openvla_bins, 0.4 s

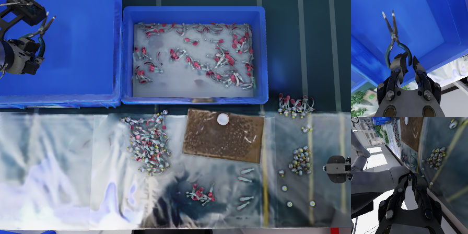R 335 113 778, -87 8 49, 49 14 86, 10. L -303 -128 778, 19 -13 97, 82 57 -9, 11. Camera 898, 0 -16 -99

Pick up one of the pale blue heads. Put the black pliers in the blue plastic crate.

128 128 128 128 128 128 0 121 121 172 127 128 125 0
